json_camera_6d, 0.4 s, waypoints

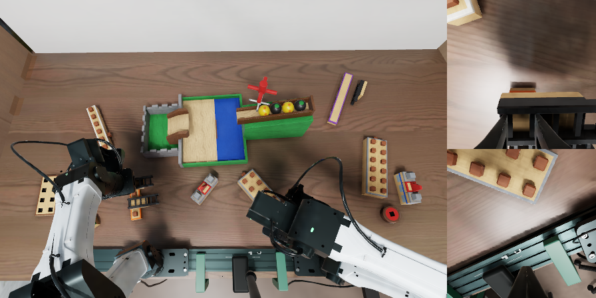R 145 207 625, 2 35 94, 88 45 -18, 0. L -290 104 731, -3 16 99, 98 -17 5, 19. Camera 806, -2 -34 -94
{"right": {"position": [0.145, 0.207, 0.625], "rotation": [0.480, -0.826, 0.296, 0.877, 0.445, -0.180], "gripper": 0.000}, "left": {"position": [-0.290, 0.104, 0.731], "rotation": [-0.175, -0.972, 0.155, 0.984, -0.168, 0.053], "gripper": 0.019}}

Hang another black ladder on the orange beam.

{"right": {"position": [0.145, 0.207, 0.625], "rotation": [0.481, -0.826, 0.293, 0.877, 0.446, -0.181], "gripper": 0.000}, "left": {"position": [-0.287, 0.118, 0.741], "rotation": [-0.180, -0.965, 0.189, 0.984, -0.174, 0.048], "gripper": 0.006}}
